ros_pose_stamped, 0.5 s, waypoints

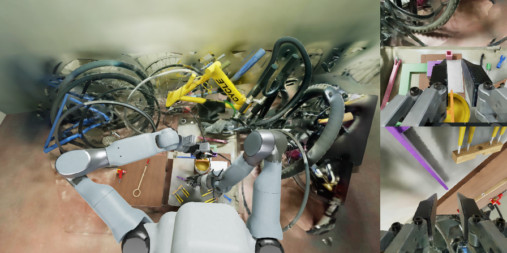R 281 80 64, 16 67 -73, -71 59 39, 25. L 376 -64 279, 1 -74 -68, -100 0 -2, 17. Camera 79 34 1187, 46 3 -89, 5 -100 -1
right_pose: {position: {x: 0.2808, y: 0.0799, z: 0.0640}, orientation: {x: -0.337, y: 0.866, z: 0.305, w: 0.210}}
right_gripper: {position: 0.0246}
left_pose: {position: {x: 0.3761, y: -0.0637, z: 0.2792}, orientation: {x: 0.644, y: -0.651, z: 0.290, w: 0.277}}
left_gripper: {position: 0.0168}

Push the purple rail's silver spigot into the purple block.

right_pose: {position: {x: 0.2810, y: 0.0757, z: 0.0549}, orientation: {x: -0.549, y: 0.789, z: 0.157, w: 0.227}}
right_gripper: {position: 0.0243}
left_pose: {position: {x: 0.3771, y: -0.0633, z: 0.2790}, orientation: {x: 0.645, y: -0.650, z: 0.291, w: 0.278}}
left_gripper: {position: 0.0169}
